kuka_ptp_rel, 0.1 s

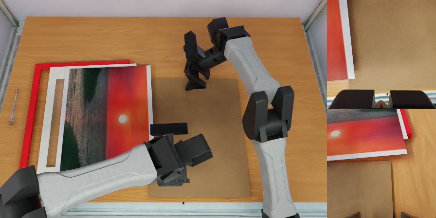R joints 13 150 138 -70 -47 -71, 483 -94 34, -7 73 -67, 100 1 -10, 71. L joints -66 105 83 -59 -6 -67, 126 -36 95, 17 -12 -98, 1 -99 12, 0. Camera 18 5 843, 40 -1 -92, 0 -100 2

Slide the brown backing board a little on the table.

R: PTP_REL {A1 0.07, A2 0.07, A3 -0.14, A4 0.05, A5 0.06, A6 -0.14}
L: PTP_REL {A1 -1.24, A2 0.30, A3 0.00, A4 0.78, A5 -0.28, A6 -1.01}
